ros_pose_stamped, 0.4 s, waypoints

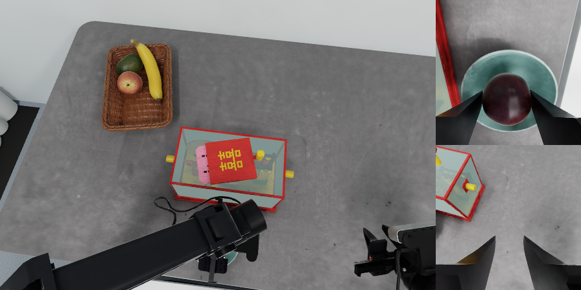R 227 -292 212, 62 16 -77, 25 -97 0, 35. L 188 14 63, 2 0 -100, -100 0 -2, 59. Camera 144 5 765, 38 4 -92, 11 -99 0
right_pose: {position: {x: 0.2266, y: -0.2923, z: 0.2124}, orientation: {x: -0.932, y: -0.119, z: -0.340, w: 0.041}}
right_gripper: {position: 0.0355}
left_pose: {position: {x: 0.1884, y: 0.0135, z: 0.0632}, orientation: {x: -0.705, y: 0.709, z: -0.005, w: 0.007}}
left_gripper: {position: 0.0589}

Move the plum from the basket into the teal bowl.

right_pose: {position: {x: 0.2267, y: -0.2922, z: 0.2125}, orientation: {x: -0.932, y: -0.120, z: -0.340, w: 0.041}}
left_pose: {position: {x: 0.1853, y: 0.0133, z: 0.0493}, orientation: {x: -0.703, y: 0.711, z: -0.002, w: -0.002}}
left_gripper: {position: 0.0485}
